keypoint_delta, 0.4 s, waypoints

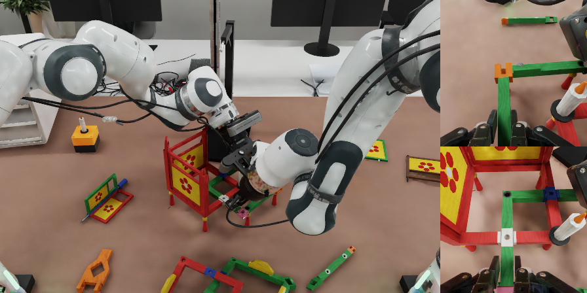R 45 740 747, -36 86 37, 71 0 70, 19. L 111 743 883, 50 71 -49, -73 5 -68, 17. Camera 817, 0 59 81, 100 -1 0

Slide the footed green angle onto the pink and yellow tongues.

R500500500494500494506500505 L503499499496501497503500503
